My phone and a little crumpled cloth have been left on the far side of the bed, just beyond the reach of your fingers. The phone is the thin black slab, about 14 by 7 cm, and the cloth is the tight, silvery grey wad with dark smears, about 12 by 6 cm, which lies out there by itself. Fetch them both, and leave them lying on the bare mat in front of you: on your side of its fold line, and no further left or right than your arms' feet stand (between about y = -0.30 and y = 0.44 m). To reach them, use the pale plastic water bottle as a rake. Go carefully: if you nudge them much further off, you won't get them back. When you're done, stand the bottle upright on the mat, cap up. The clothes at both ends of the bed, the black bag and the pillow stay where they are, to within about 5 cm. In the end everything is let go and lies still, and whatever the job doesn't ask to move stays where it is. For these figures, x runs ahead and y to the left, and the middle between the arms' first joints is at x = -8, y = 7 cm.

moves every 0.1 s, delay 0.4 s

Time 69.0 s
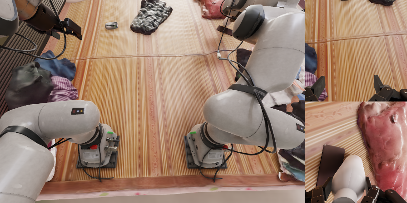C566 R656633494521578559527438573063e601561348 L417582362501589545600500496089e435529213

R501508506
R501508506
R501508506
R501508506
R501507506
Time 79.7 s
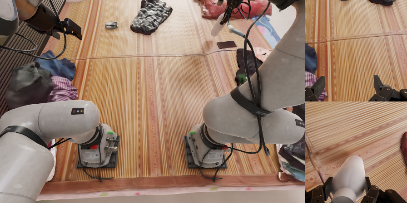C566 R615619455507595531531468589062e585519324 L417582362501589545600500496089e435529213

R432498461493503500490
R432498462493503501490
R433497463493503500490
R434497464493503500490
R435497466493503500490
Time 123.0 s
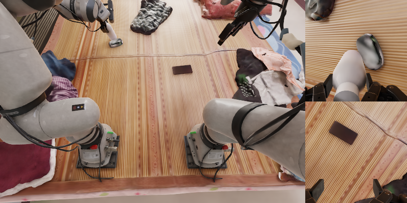C566 R588595374498599512580494560089e568504250 L418639466497591542505542410063e418528334

hold
hold
L501501502
L501501502
L501501502
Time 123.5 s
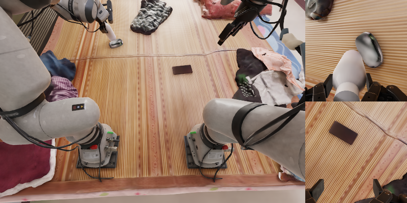C566 R588595374498599512580494560089e568504250 L417638463497590543505543410063e418526332

L501501502
L501501502
L501501502
L501501502
L501501502
L501492505499501500490
L500483507
L499469510497501500490
L497459511495501501490
L496450502492501501490
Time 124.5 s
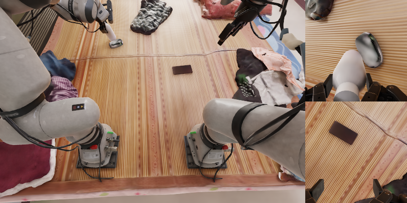C566 R588595374498599512580494560089e568504250 L417638463497590543506543410063e418526332

L497446493490501501490
L501461467488502500490
L503476445487502500490
L505492428486502500490
L505501416485502500490
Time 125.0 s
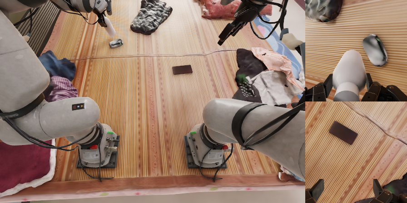C566 R588595374498599512580494560089e568504250 L418627466498592540507540409063e418524330

L505504409485502501490
L505502407486502501490
L505500406486502501490
L504498406487501501490
L504497407487501501490
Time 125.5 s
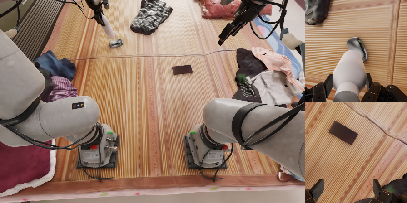C566 R588595374498599512580494560089e568504250 L421620450500596527507527404063e420516320

L504497408487501501490
L503498414488502501490
L503499421489502500490
L501506437492502500490
L500513451493502500490
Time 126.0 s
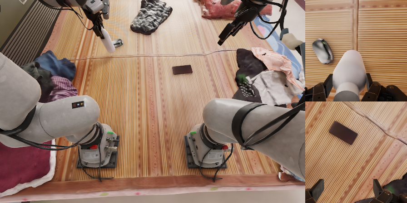C566 R588595374498599512580494560089e568504250 L424622421501599512507512401063e425507304

L499516467495502501490
L499517481497502501490
L499516491
L499515497
L499516500
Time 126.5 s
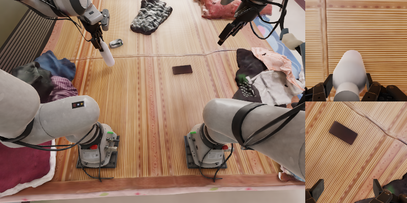C566 R588595374498599512580494560089e568504250 L426626398501600501507501400063e429503291

L498518501
L498519502
L498519502
L497518502
L496517502
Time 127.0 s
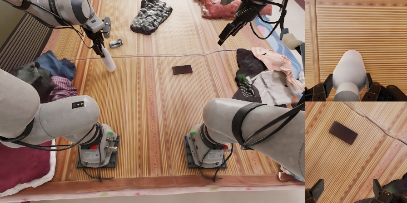C566 R588595374498599512580494560089e568504250 L426632394501600499507499400063e429503292

L496511502
L496506501
L495502501
L495500501
L495499501
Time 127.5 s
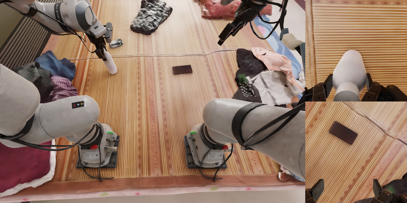C566 R588595374498599512580494560089e568504250 L427639394502600499507499400063e428504296

L495499501
L496499501
L497499501
L498499501
hold
